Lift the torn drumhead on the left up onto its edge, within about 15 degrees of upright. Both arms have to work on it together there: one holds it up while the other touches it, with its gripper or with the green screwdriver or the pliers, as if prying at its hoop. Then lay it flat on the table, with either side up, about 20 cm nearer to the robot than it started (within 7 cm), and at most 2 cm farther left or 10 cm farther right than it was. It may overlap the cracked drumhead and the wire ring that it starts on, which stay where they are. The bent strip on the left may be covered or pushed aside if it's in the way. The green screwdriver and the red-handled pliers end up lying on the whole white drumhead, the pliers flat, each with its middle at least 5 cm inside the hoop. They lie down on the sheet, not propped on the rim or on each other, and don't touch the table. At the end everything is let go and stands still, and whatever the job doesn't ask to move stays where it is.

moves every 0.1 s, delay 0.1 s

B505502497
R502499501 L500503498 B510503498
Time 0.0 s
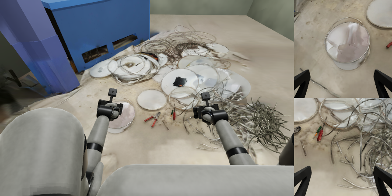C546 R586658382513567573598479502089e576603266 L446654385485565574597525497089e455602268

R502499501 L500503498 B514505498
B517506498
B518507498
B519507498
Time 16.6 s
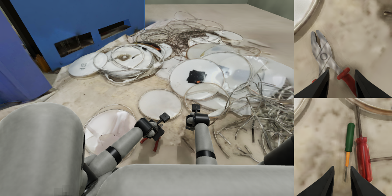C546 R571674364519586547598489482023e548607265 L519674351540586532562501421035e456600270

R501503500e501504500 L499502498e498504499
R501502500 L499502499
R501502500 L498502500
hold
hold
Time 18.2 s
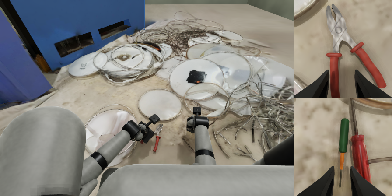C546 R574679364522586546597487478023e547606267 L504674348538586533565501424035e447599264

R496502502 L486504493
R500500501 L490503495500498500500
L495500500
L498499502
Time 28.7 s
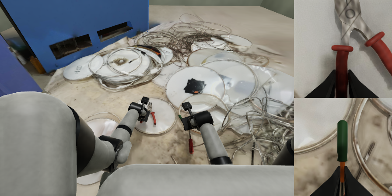C546 R556667364486588546595499531005e564608260 L495679383518587546593500464017e473593289

R498499530 L503507501
R497499521 L502505500
R497500510 L501504499500501499516
R497501504 L501503499500501499516
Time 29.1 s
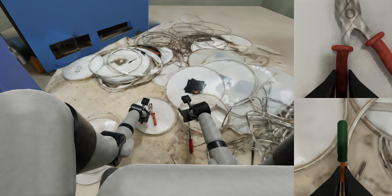C546 R558666375485587547595499531005e564604271 L496681384519586547593500463018e475591291

R497502501 L500503498499501500514
R497502501 L500505495
R498501501 L500506494
R498501501 L499508493
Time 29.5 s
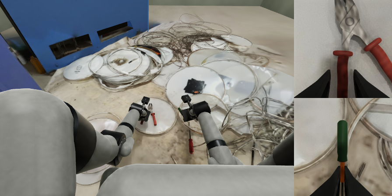C546 R557666375485587547595500531005e563604272 L496679385519585548593500463032e475591291

R498501501 L499506495
R493502502 L499500495
R488503502 L499494497
R478505504 L496486495499499498500
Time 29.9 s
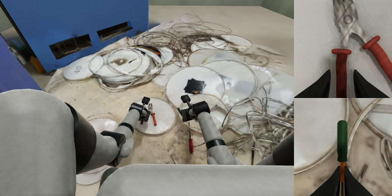C546 R556667375484587546595501531005e562604272 L496679385519586547592500462032e474592290

R470507506 L491482490499497496500
R458508508 L481485480497494492500
R455508510 L474491469494492488500
R459510509 L465498460492490483500
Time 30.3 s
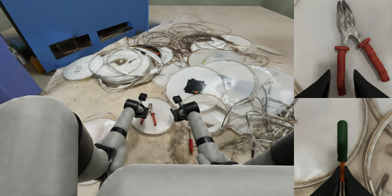C546 R543670377483587546595502531005e555602276 L493669381526584547594490467032e467598281

R465512508 L461501456492488480500
R478516506 L461503452491488480500
R487518504 L465503451491489479500
R497515503 L466501454492488479500
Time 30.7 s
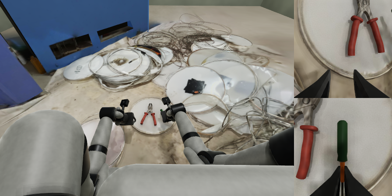C546 R529676380482587546595503532005e547599281 L478667365542579544591460485032e459604265

R501513501 L466500455492488479500
R502507502 L468499455492489478500
R503504502 L467498455492488478500
R502501502501500499516 L466497456492488479500
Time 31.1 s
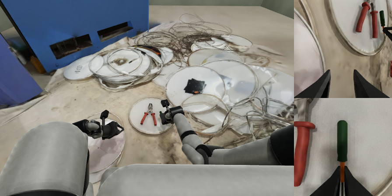C546 R529681380482587546595503531005e546597284 L462666348557568545575434506032e455607253

R503500502501500499516 L468497457492489479500
R503500501500500498512 L471498462493490481496
R503501500 L473500465494490483500
R503496501 L482500476496493488500
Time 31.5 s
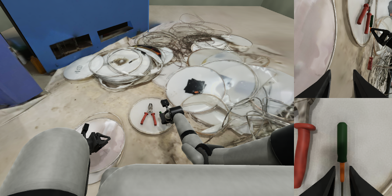C546 R528681381482587547595502532019e546596284 L449664333567555550551417523029e450606245

R503492500 L487501483496496492500e485494491
R504481499502500500500 L496499493498499495500e487495494
R505476495 L496503495
R513476484503500501500 L499504497
